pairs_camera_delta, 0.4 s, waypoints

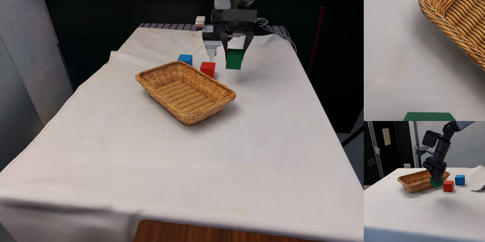R 175 -209 841, -7 98 21, -98 -10 17, 44. Camera 453, -3 -79 -62

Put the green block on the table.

position x=+5 y=+24 z=-2 rotation rx=-1.7 ry=+0.6 rz=+1.0 grip=-15
